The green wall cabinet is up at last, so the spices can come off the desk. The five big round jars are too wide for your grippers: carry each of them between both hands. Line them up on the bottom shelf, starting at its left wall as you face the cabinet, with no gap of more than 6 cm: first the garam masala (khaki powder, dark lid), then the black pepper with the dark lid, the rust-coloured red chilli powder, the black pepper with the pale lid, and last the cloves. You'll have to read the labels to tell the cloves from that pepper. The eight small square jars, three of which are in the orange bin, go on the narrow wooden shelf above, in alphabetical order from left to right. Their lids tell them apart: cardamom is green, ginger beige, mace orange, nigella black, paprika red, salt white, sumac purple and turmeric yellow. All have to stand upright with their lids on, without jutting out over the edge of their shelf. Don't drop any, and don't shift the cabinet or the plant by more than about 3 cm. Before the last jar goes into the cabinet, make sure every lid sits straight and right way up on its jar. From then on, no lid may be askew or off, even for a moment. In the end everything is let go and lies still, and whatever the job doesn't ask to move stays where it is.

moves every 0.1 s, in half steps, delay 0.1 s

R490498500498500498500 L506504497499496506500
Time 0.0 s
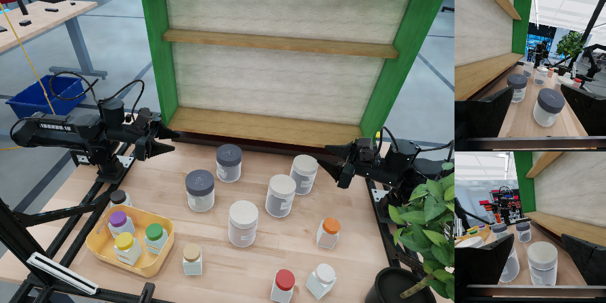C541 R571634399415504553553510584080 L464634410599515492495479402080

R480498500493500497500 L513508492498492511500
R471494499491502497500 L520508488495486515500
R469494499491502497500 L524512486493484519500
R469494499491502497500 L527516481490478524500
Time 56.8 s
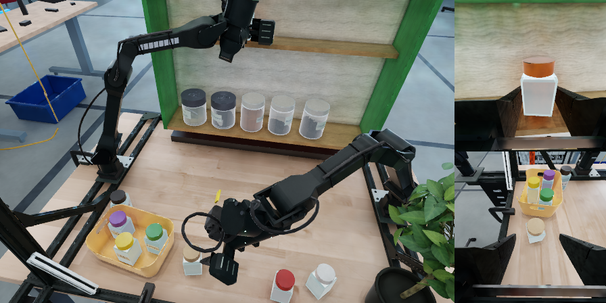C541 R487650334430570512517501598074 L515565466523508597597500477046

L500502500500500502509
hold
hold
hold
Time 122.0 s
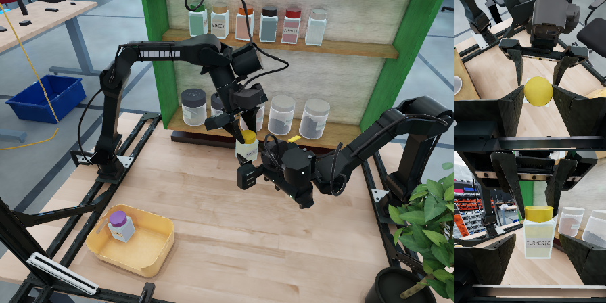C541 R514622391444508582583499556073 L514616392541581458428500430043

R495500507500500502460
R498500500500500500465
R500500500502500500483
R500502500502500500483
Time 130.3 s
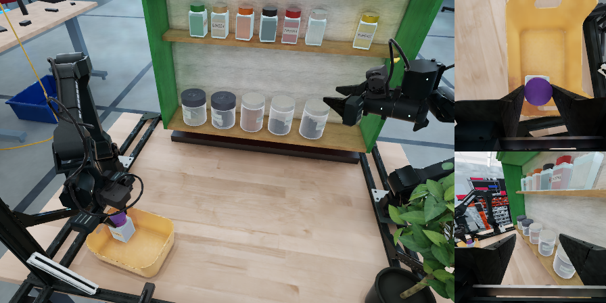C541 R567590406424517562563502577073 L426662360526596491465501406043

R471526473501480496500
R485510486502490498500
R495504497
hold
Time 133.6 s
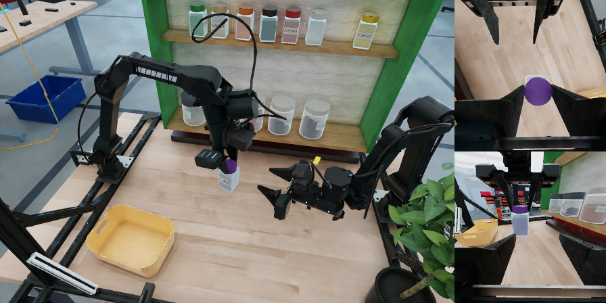C541 R526641381415506553553499585073 L503636385523596486447500415043

R483508505501504504500 L541506525
R490502504 L518502511
R496500503 L507500505
hold
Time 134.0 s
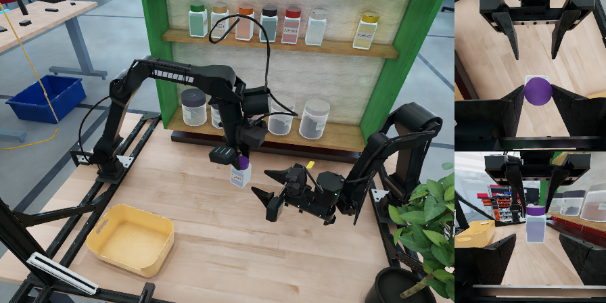C541 R523643381417504556556500583073 L510637390523596486445501417043

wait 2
R484500511
R467502520
R455502532
R449502533
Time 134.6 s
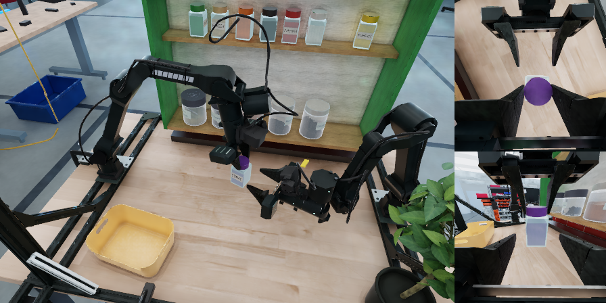C541 R519643384417504556556500583073 L511637390523596486445501417043

R455500530502500502500
R464500525
R482500513500500500460
R493500505500500500460
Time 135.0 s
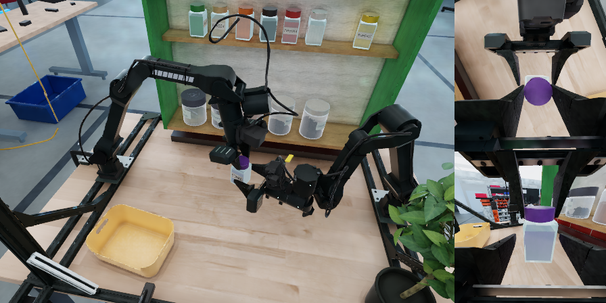C541 R511644390417503556556500583067 L511637390523596485445501417043

R498500500500500500465
R498498500500500500483
R500498500500500500483
R500498500500500500483
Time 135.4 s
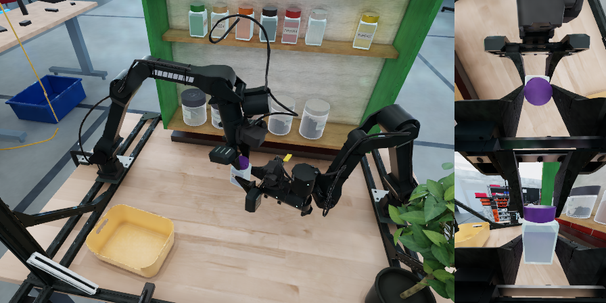C541 R510644390417504556556500583044 L510637390523596485445500417043

L500500500500500500524
R498500500 L500500500500500500524
L500500500500500500519
hold
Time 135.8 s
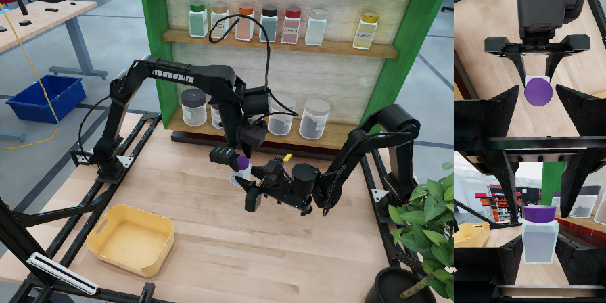C541 R510644390417504556556500583044 L511637390523596485445501417064

L496490503
L492478503
L491464506
L489458506
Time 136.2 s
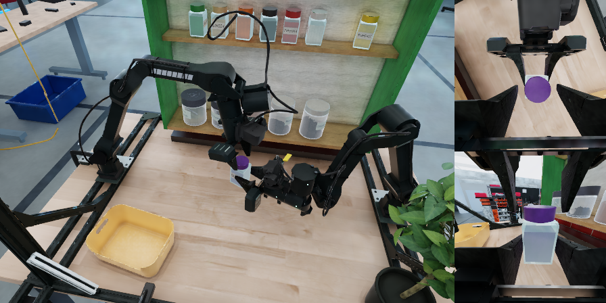C541 R510644390417504556556500583044 L510635390523596485445500417066

R516492497500512500490 L489462506497498496500
R530486497498524498490 L491468506494494491500
R552460509497534496490 L488464510491484481500
R569438521498538498490 L482460513488478476500
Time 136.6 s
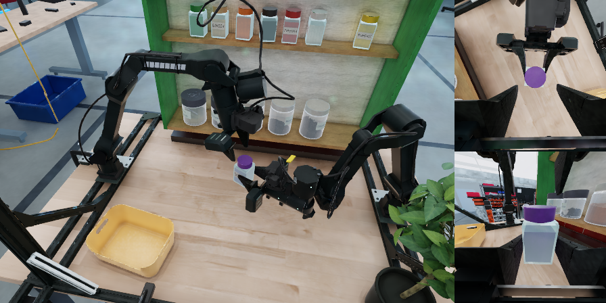C541 R514641389423504564564499577044 L508627391527595484447501415066

R575422532498536498490 L471452519484472468500
R573420536498532498490 L464450525484470464500
R572416538500528500490 L458452530485470462500
R570418539500526500490 L453454535489470461500
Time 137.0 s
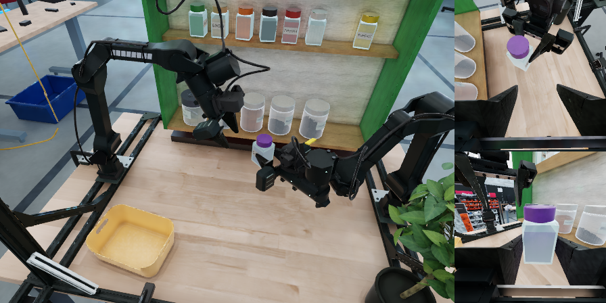C541 R527626395440505580580499560044 L502618395551584482464502407066

R568416541500524500490 L448458538491470459507
R566416541500522498490 L446460540491470459507
R566414543500522500490 L446464540493472461506
R566414543500522500490 L444464542495472460500
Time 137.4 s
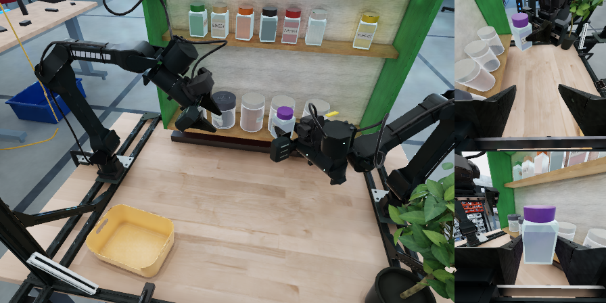C541 R540608403454504589589498546044 L493609403575565491485503401072

R566416543500522500490 L444466542497472460500
R564414544500522500490 L445466544497472458500
R565414546500524500490 L448470540497474462500
R565416547500524500490 L452474537500476464500
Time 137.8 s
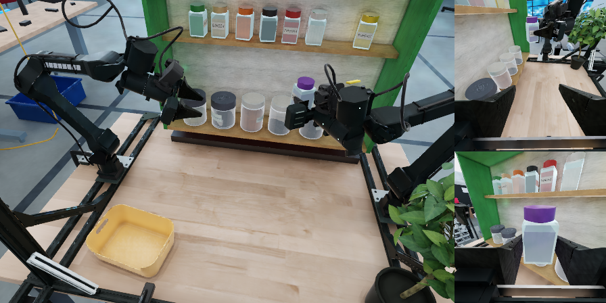C541 R552591412468504595595498532044 L482602411591541506505503400074

R567418549500524500490 L461480531501482471500
R565418549500524502490 L468484526500486476500
R564420552500526502490 L477486520501490482500
R564420554500528500490 L484492515502492487500
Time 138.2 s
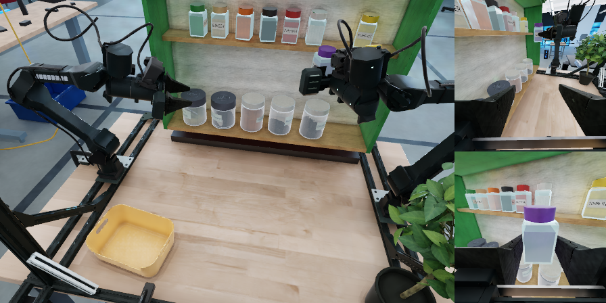C541 R565574422484504599599499516044 L475598417596523517517500401074

R560430554500532500490 L491496508501496494500
R552442554500532500490 L496498503
R536464542500528500490
R522480535500522502490
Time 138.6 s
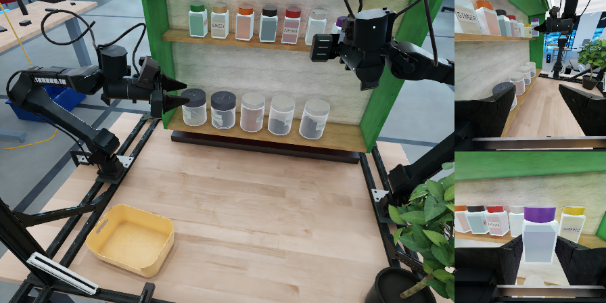C541 R575561433505504600600499495044 L474597418596518520520500402074

R509494519500512500490
R501498506
hold
hold
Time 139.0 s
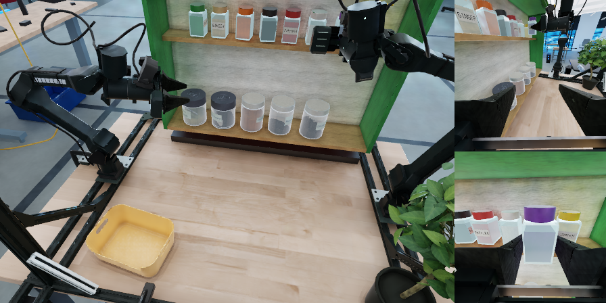C541 R577559437512504599599499488044 L474597418596518520520500402074

hold
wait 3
R503502518
R507504537
R509504553
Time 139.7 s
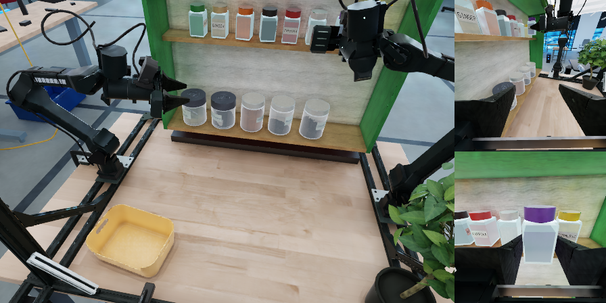C541 R578559439513504599599500487044 L474597418596518520520500402074

R512502559
R511506551502500500490
R505510542
R500516522
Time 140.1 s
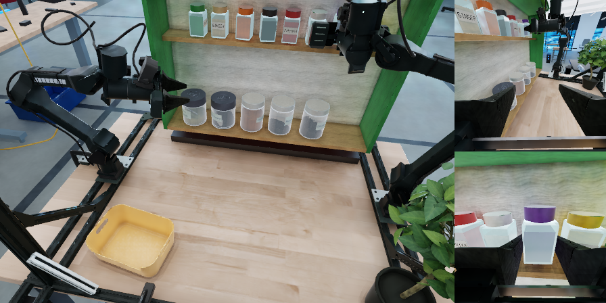C541 R580561450513504599599500487044 L474597418596518520520500402074

R499518508
R498512500500498500514
R502504500500500500512
R502502500500500500509
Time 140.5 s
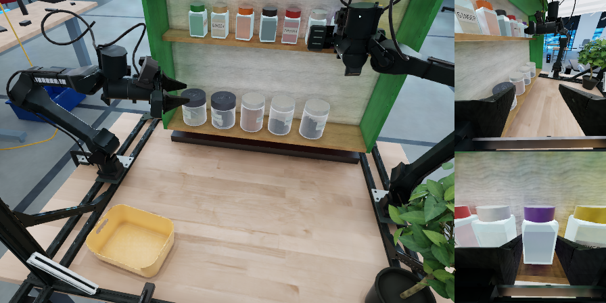C541 R580563452513504599599500487050 L474597418596518520520500402074

hold
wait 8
R496500487
R495500472
R495500462
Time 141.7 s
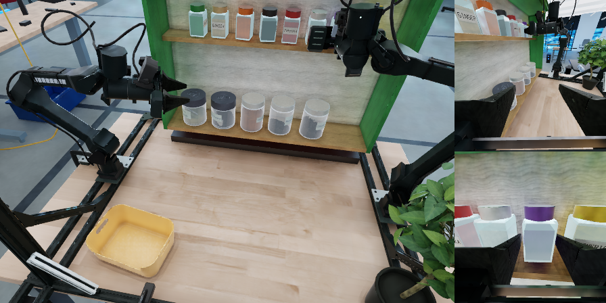C541 R579563450512503599599500488055 L474597418596518520520500402074

R495500460
R488504445498496498500
R486506431495492497500
R476510419497476496514
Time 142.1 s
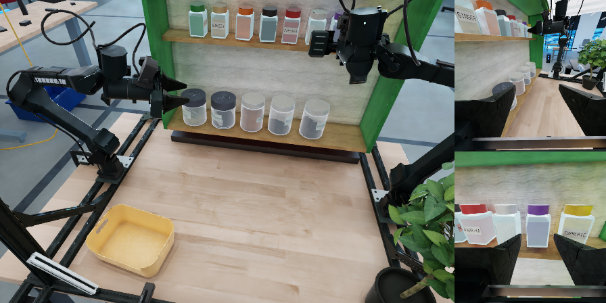C541 R577563440510504599599498490055 L474597418596518520520500402074

R468516412500462498514
R457524414498450498519
R449528418496442499512
R448526436492448501507
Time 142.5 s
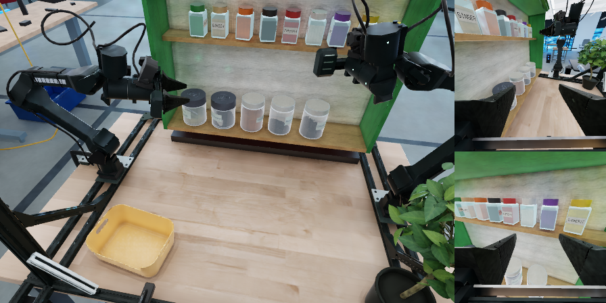C541 R571567422483506598598497517075 L474597418596518520520500402074

R447522450490454500500
R458514469489470498500
R468508479492480499500
R484504493496492499500
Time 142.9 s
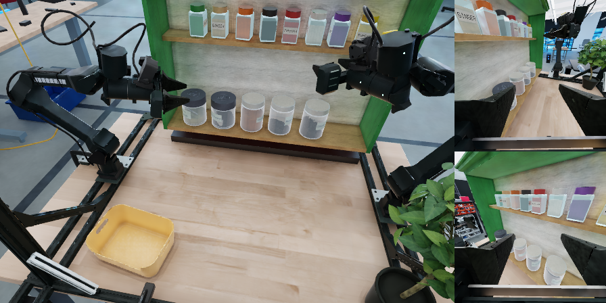C541 R562571413456513589590499544079 L474597418596518520520500402074

R493502497
hold
hold
hold
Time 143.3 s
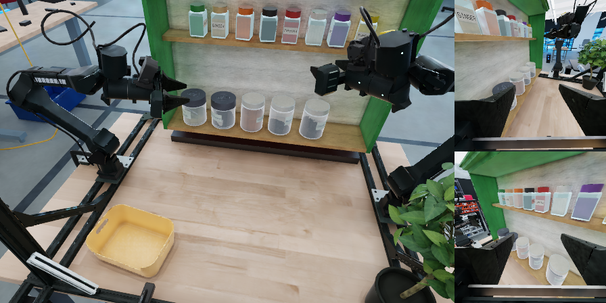C541 R560571413454514588589499546079 L474597418596518520520500402074

hold
hold
hold
hold
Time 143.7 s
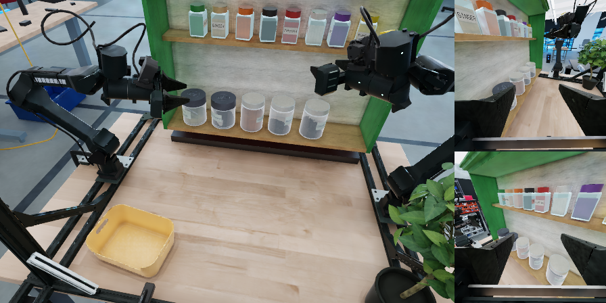C541 R560571413454514588589500546079 L474597418596518520520500402074

hold
hold
hold
hold
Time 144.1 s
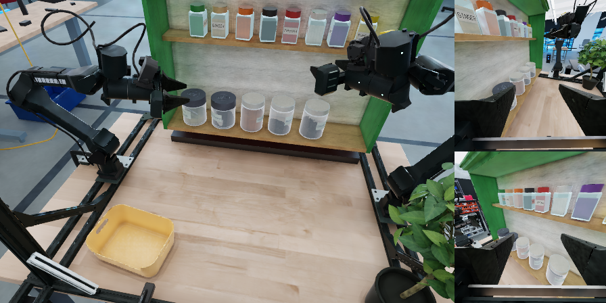C541 R560571413454514588589500546079 L474597418596518520520500402074

hold
hold
hold
hold
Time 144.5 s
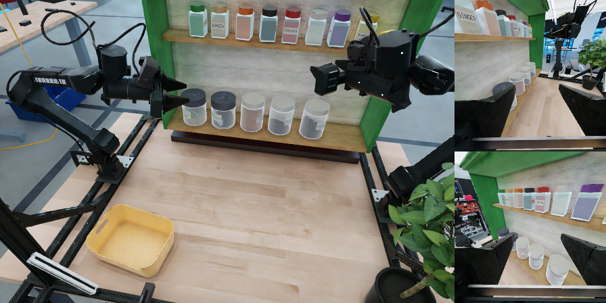C541 R560571413454514588589500546079 L474597418596518520520500402074

done
